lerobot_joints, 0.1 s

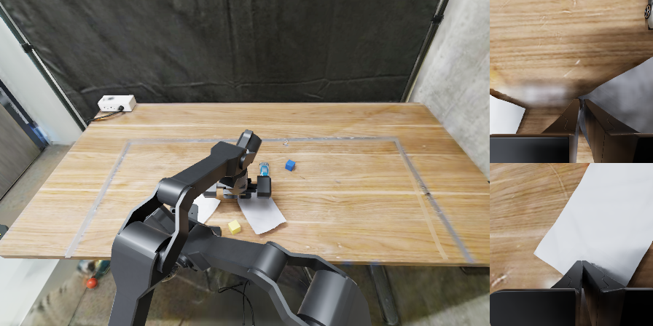R joints 57 137 99 -13 21 51, 368 212 15, 61 31 -73, 10 -94 -31, 0. L joints -24 133 109 -49 -8 -22, 478 59 32, 30 1 -95, -2 -100 -1, 3. Camera 33 23 635, 69 2 -72, 1 -100 -2
{"right_j1.pos": 57.3, "right_j2.pos": 136.8, "right_j3.pos": 99.2, "right_j4.pos": -13.5, "right_j5.pos": 20.6, "right_j6.pos": 50.7, "right_grip.pos": 0, "left_j1.pos": -24.0, "left_j2.pos": 133.4, "left_j3.pos": 108.8, "left_j4.pos": -49.4, "left_j5.pos": -7.5, "left_j6.pos": -22.1, "left_grip.pos": 3}

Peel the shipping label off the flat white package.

{"right_j1.pos": 57.3, "right_j2.pos": 136.8, "right_j3.pos": 99.1, "right_j4.pos": -13.4, "right_j5.pos": 20.6, "right_j6.pos": 50.7, "right_grip.pos": 0, "left_j1.pos": -23.9, "left_j2.pos": 133.7, "left_j3.pos": 108.1, "left_j4.pos": -48.5, "left_j5.pos": -7.3, "left_j6.pos": -22.0, "left_grip.pos": 0}
